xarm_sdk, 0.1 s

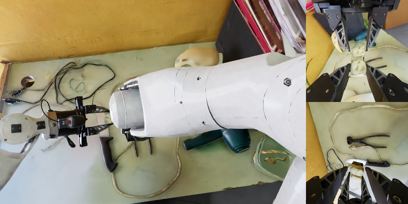R 325 97 188, 25 28 -93, -92 -22 -32, 49. L 324 141 164, 35 -80 -49, -92 -20 -33, 33. Camera 112 -20 799, 40 4 -91, 9 -100 0
right.set_servo_cartesian([325.5, 96.8, 187.8, -161.2, 11.6, -72.4])
right.set_gripper_position(508)
left.set_servo_cartesian([324.0, 141.3, 163.6, -146.1, -53.6, -106.4])
left.set_gripper_position(343)

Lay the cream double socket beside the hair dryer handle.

right.set_servo_cartesian([325.7, 97.9, 183.8, -161.2, 11.6, -72.5])
right.set_gripper_position(521)
left.set_servo_cartesian([324.0, 141.4, 163.3, -146.2, -53.5, -106.3])
left.set_gripper_position(0)
